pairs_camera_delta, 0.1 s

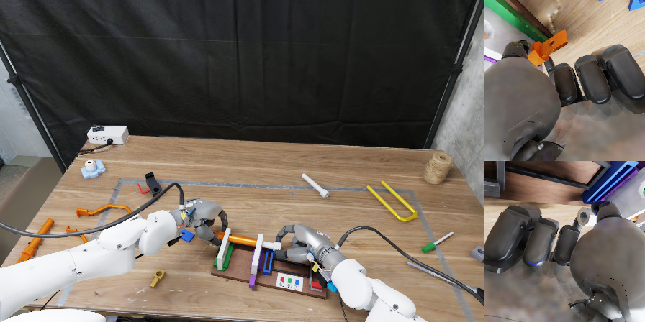R 99 241 913, -52 54 66, -27 63 -73, 21, tips -70 -148 229, -68 -178 230, -31 -138 134, -12 -143 127, 7 -146 125. L -58 214 933, 23 76 61, 17 -65 74, 25, tips -51 154 219, -52 190 220, -18 147 127, 0 152 117, 17 159 112. Camera 836, 1 -75 -66

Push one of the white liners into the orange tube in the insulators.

R: position x=-9 y=-2 z=+0 rotation rx=+0.1 ry=-0.2 rz=+0.0 grip=-21 thumb thumb_x=+0 thumb_y=+1 thumb_z=+0 | L: grip=-25 thumb thumb_x=+0 thumb_y=-1 thumb_z=+0 index index_x=+0 index_y=+0 index_z=+0 ring ring_x=+0 ring_y=+0 ring_z=+0
